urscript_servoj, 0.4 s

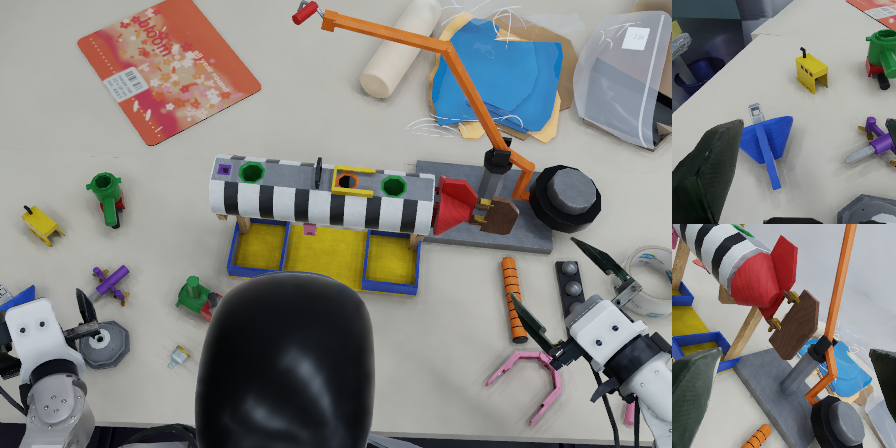R joints 41 -72 -26 -11 53 -41 30, 240 -241 207, 81 58 -5, 53 -69 49, 81. L joints 23 35 26 -38 -45 25 25, 238 334 96, 86 43 -27, 42 -90 -12, 81. Camera -101 -28 893, 50 1 -87, 3 -100 0
servoj([0.7186, -1.2553, -0.4517, -0.1836, 0.9207, -0.7209, 0.5301]) # right
rq_move(3) # right
servoj([0.4058, 0.6114, 0.4558, -0.6718, -0.7769, 0.4377, 0.4410]) # left
rq_move(3) # left

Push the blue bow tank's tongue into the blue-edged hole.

servoj([0.6490, -1.2104, -0.3180, -0.0912, 1.2898, -0.7033, 0.8918]) # right
rq_move(0) # right
servoj([0.1526, 0.5489, 0.2969, -0.6316, -0.7250, 0.6905, 0.8739]) # left
rq_move(0) # left
